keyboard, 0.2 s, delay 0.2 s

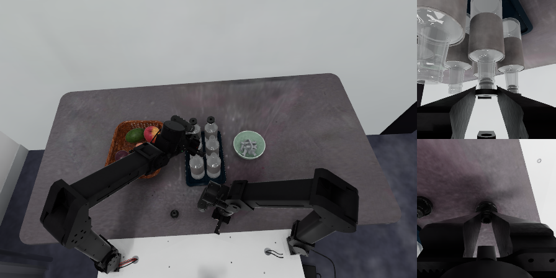R 34 894 225, -18 98 7, -38 0 -92, 13. L -63 761 459, 44 64 64, -82 0 57, 29. Camera 920, -1 86 51, 100 1 0

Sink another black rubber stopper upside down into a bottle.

R> a4 r17 w7 i2 e2 j8 x13 L> a7 r15 s11 k1 q2 l4 z12
